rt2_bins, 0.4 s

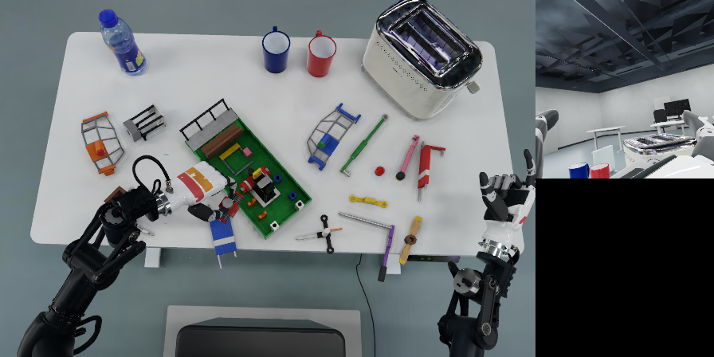R 463 -467 256, 78 35 52, 48 -86 -15, 105, tips -6 68 201, -8 195 210, -16 119 145, -37 123 145, -55 128 144. L 393 88 127, -21 -47 -86, 84 -54 9, 21, tips -16 123 184, -11 172 184, 1 134 131, 21 141 129, 39 150 128. Camera 182 -12 1023, 29 1 -96, 4 -100 0

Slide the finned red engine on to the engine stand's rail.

0 128 128 128 128 128 128 2 128 128 128 128 128 128 128 128 128 128 128 128 128 128 128 138 108 135 127 128 86 255 128 128 128 128 128 128 128 128 128 128 128 128 128 128 128
